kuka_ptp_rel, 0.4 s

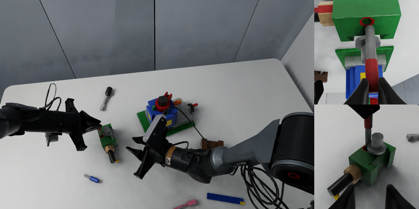R joints 55 120 -44 1 -45 -2, 279 82 96, 53 74 -42, 81 -58 1, 28. L joints 6 106 -53 -64 50 -51, 348 189 120, 22 -66 -72, 96 26 6, 11. Camera 10 48 710, 55 -8 -83, -14 -99 0

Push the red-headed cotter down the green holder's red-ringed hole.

R: GRIP(28.9)
L: PTP_REL {A1 0.26, A2 0.05, A3 0.79, A4 -0.49, A5 -0.19, A6 1.07}
L: GRIP(0.0)
